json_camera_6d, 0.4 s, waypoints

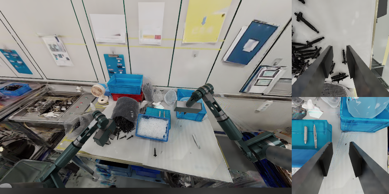R 271 114 736, 8 43 90, 99 10 -13, 29. L -257 314 717, 3 77 64, -35 60 -72, 24. Base. Camera 755, -1 -77 -63
{"right": {"position": [0.271, 0.114, 0.736], "rotation": [0.145, -0.898, 0.416, 0.986, 0.097, -0.134], "gripper": 0.029}, "left": {"position": [-0.257, 0.314, 0.717], "rotation": [0.938, 0.203, -0.283, -0.347, 0.604, -0.717], "gripper": 0.024}, "base": [0.000, 0.000, 0.000]}

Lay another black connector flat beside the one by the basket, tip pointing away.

{"right": {"position": [0.271, 0.114, 0.736], "rotation": [0.144, -0.898, 0.415, 0.986, 0.096, -0.135], "gripper": 0.029}, "left": {"position": [-0.300, 0.321, 0.730], "rotation": [0.980, 0.122, -0.157, -0.199, 0.628, -0.752], "gripper": 0.026}, "base": [0.000, 0.000, 0.000]}
